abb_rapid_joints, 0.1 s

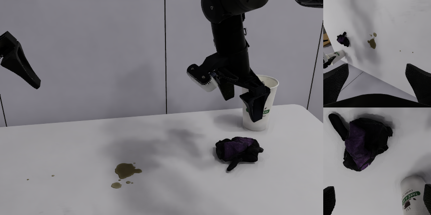R joints 11 120 -97 -17 69 -82, 431 -278 109, 6 -26 -96, 99 15 3, 99. L joints -3 99 -72 -44 63 24, 360 156 196, 12 -61 -78, 14 79 -60, 100. Camera -265 51 457, 88 -20 -43, -22 -97 0
T_ROB_R: MoveAbsJ [11.4,119.6,-97.0,-17.2,68.9,-81.7], vmax, fine, tool0;
T_ROB_R: g_MoveTo 99.0;
T_ROB_L: MoveAbsJ [-3.1,99.1,-71.7,-43.9,62.5,24.1], vmax, fine, tool0;
T_ROB_L: g_MoveTo 99.8;

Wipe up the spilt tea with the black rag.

T_ROB_R: MoveAbsJ [10.4,118.0,-95.2,-12.4,69.0,-81.5], vmax, fine, tool0;
T_ROB_R: g_MoveTo 99.6;
